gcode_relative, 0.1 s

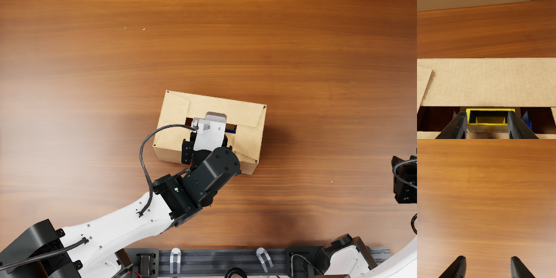R 199 -374 191, 77 2 -64, 2 -100 -1, 35. L 289 25 149, 87 -14 -47, -17 -99 -1, 33. Camera 29 37 896, 30 -1 -95, -1 -100 0

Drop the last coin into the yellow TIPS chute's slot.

T1 G91 G1 X0.0 Y0.0 Z0.0 A0.0 B0.0 C0.0 S35.7
T2 G91 G1 X-2.1 Y0.5 Z16.6 A-0.9 B-0.7 C0.1 S32.3
